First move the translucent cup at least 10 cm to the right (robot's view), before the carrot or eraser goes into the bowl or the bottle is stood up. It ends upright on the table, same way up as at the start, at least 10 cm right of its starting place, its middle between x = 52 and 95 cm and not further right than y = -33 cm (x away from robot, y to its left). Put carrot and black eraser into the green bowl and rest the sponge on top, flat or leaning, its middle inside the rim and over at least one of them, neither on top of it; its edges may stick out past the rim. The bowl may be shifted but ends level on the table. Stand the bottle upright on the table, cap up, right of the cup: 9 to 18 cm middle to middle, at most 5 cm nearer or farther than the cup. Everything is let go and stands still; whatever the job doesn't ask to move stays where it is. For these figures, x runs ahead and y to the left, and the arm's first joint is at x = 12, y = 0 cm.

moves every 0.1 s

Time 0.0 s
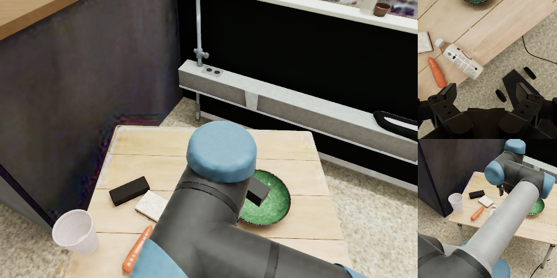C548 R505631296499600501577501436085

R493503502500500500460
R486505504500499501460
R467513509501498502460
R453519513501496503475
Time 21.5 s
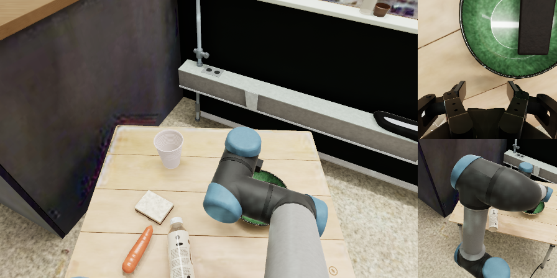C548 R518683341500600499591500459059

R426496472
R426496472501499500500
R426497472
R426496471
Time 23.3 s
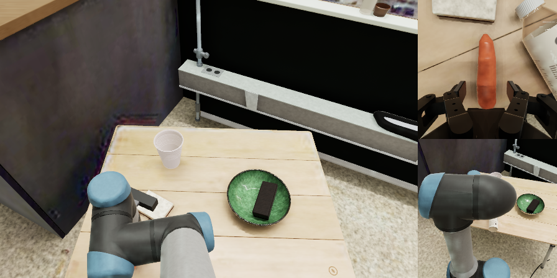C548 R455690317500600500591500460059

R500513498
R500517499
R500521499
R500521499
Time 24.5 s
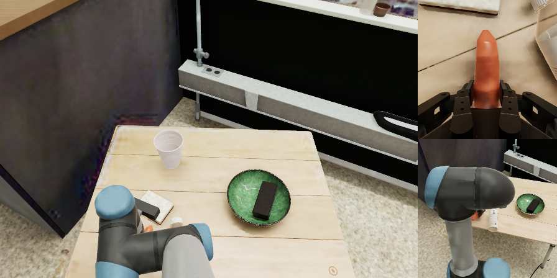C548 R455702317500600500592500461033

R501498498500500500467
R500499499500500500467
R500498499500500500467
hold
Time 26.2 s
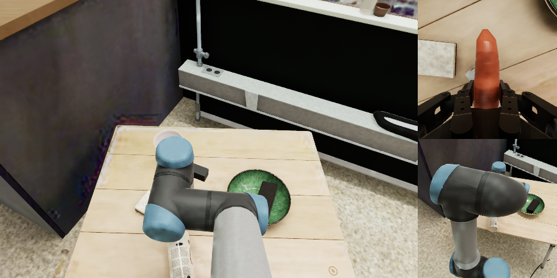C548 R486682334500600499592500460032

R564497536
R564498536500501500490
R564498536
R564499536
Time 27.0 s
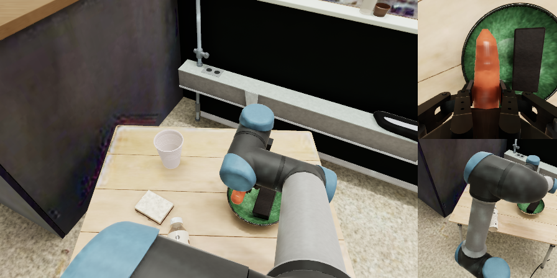C548 R531680359500600500591500459032

R520506511
R510511506
R502510501
R501505500
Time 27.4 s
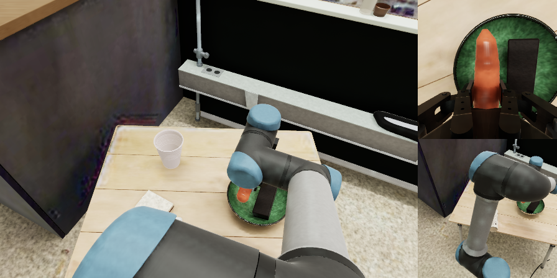C548 R535683362500600500591500459032

hold
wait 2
R500506500
R499510500
R499520500
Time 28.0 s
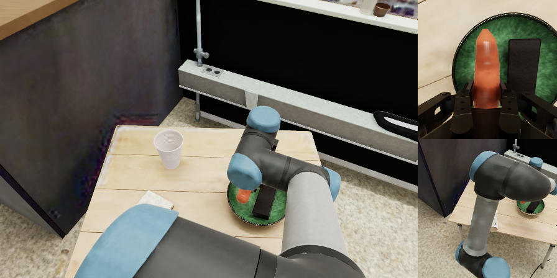C548 R535685362499600500591500459032

R499526499
R500528499
R500524499
R500516500
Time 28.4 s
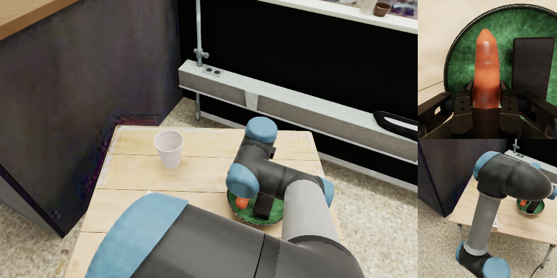C548 R535694361499600500591500459032

R499511500
R499505500500500499514
R499503500500500500511
R499501499500500500511
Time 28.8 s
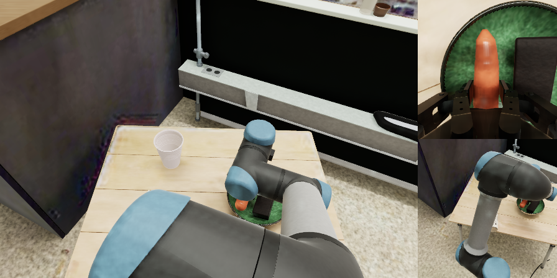C548 R535696362500600500591500459040

R499501500500500500506
hold
hold
hold
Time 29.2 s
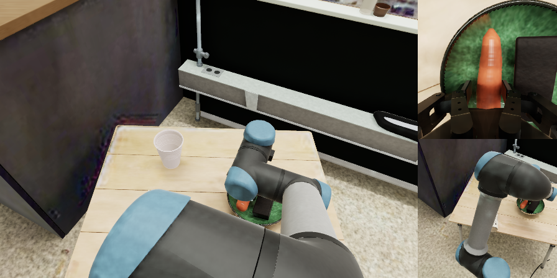C548 R535696361500600499591500459043

hold
R500490500
R500480500
R496462500500498500540
R492452500501496500540
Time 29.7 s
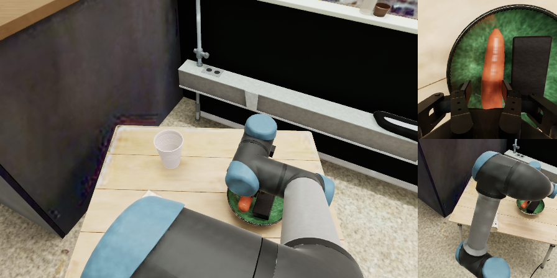C548 R534689361500600499592500460051

R473462498501485500540
R457480496501475500527
R437499494500463500515
R429504492500458500500
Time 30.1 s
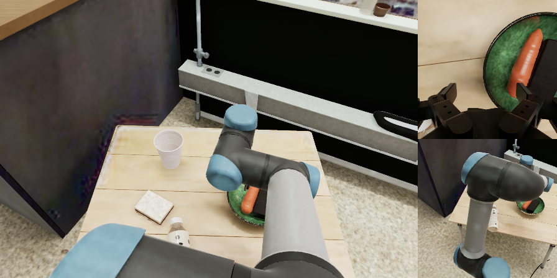C548 R518683360500600499600500492085

R422508491500455500500
R422507491501455500500
R422508491501455500500
R422509491501455500500
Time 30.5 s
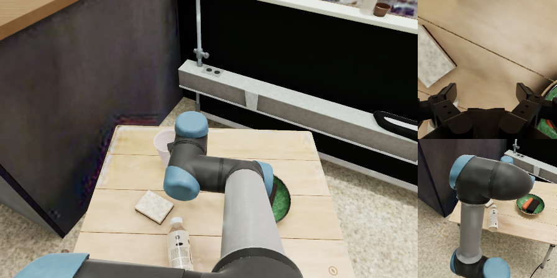C548 R490686357500600500588500547085

R424510491500456500500
R427510491500458500500
R443510493500467500500
R457510495500475500500
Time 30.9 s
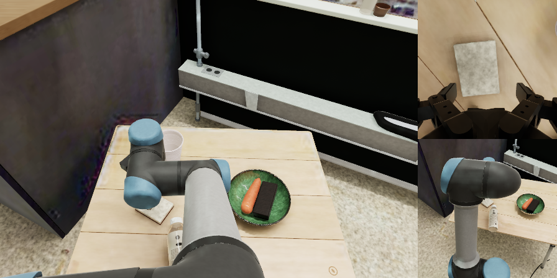C548 R466690354500600500556500583085

R480514498500488500500
R491518500500495500500
R499514501
R499507500
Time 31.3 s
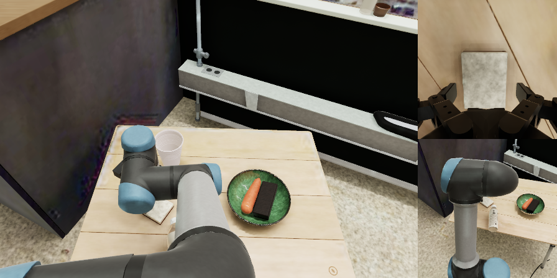C548 R462694354500600500550500587085

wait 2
R499504499
R498508498
R498515498
R499519499
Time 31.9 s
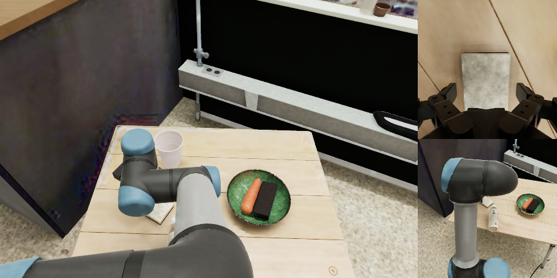C548 R461698353500600500550500587085

R500520499
R500518499
R500513499
R500509500
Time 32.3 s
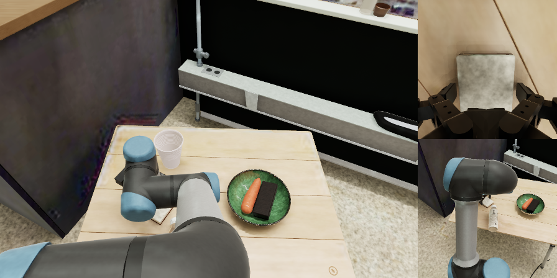C548 R461703353500600500550500587085

R500504499500500500482
R500502499500500500482
R500500499500500500483
hold
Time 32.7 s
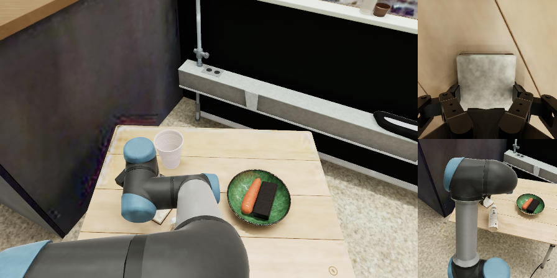C548 R461704353500600500550500587067

hold
hold
R500490500
R500481500
R503461500500500500460
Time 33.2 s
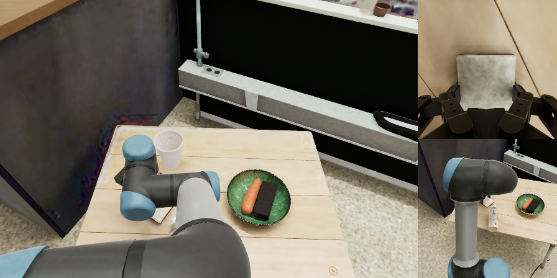C548 R461701353500600499550501587066

R505447501500500500460
R522451503501500500460
R537465505501500500460
R559483506501500500460
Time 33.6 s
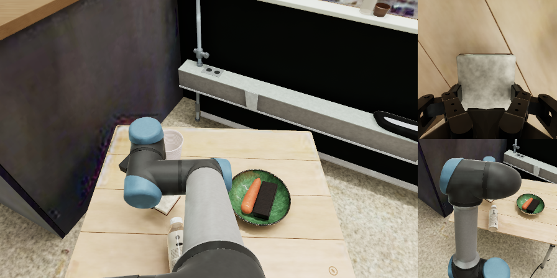C548 R470687353500600499550501587062

R570489506500500500460
R578495506
R579495506
R578495506
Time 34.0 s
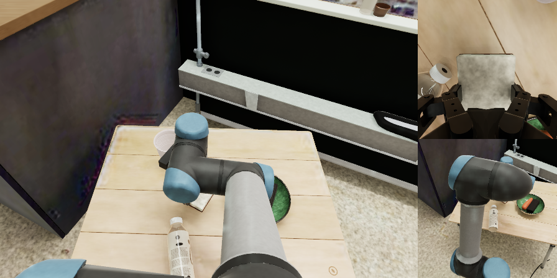C548 R497685355500600499550501587062

R579495506
R578495505
R579495505
R577496506
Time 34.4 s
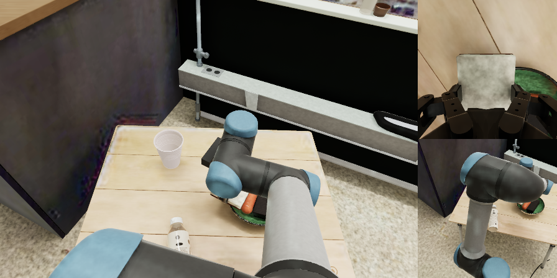C548 R525684357500600499550501587062

R576497506
R563498505
R550499503
R527505502
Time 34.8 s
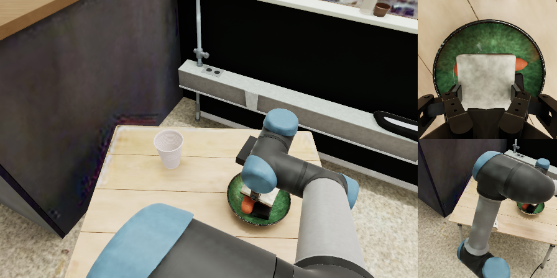C548 R545683358500600499550501587062

R514511502
R504510501
R503505500
R502501500
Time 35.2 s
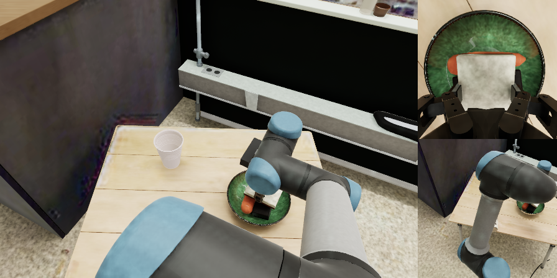C548 R547686358500600499550501587062

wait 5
R499502498
R498504497
R498508497
R499509499
R500509499
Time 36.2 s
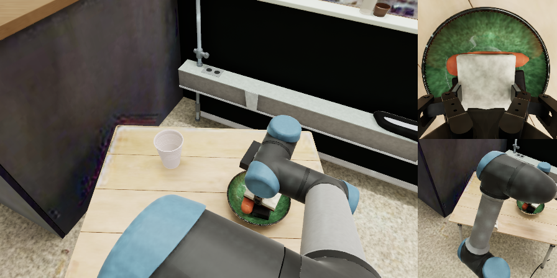C548 R547689358500600499550500587062

R500507499
R499504499500500500523
R499502499500500500523
R499501499500500500523
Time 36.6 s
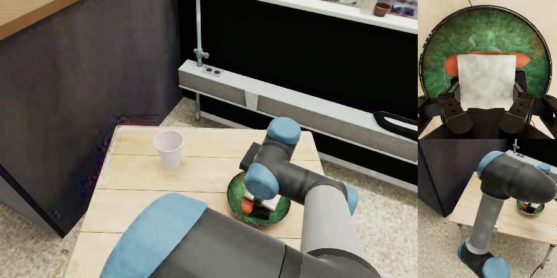C548 R547690358500600500550500587075

R499501499500500500516
hold
hold
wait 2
R500490500
